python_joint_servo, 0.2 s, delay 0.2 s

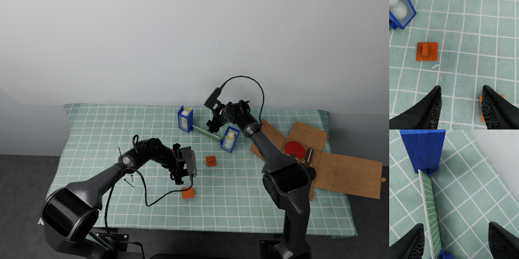R joints 23 119 -102 8 48 -36, 480 -73 145, 38 26 -89, 80 -57 17, 60. L joints -29 98 -63 -41 46 77, 270 18 141, 8 -57 -82, -99 -14 0, 39. Camera -7 -4 911, 50 1 -87, 3 -100 0
right.servo_j([0.393, 2.074, -1.777, 0.132, 0.845, -0.622])
right.gripper.move(0.060)
left.servo_j([-0.504, 1.714, -1.101, -0.723, 0.807, 1.341])
left.gripper.move(0.039)

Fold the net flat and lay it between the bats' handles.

right.servo_j([0.442, 2.109, -1.759, 0.111, 0.823, -0.667])
left.gripper.move(0.040)
